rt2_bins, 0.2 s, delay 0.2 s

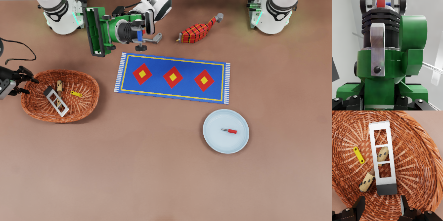R 413 -571 116, -12 34 -93, 62 -71 -34, 60. L 308 -181 356, 72 -33 61, -66 -7 75, 41. Camera 844 27 1039, -33 -2 -94, -2 100 -2

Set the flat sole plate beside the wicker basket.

0 128 128 128 127 128 128 83 128 128 128 128 128 128 252
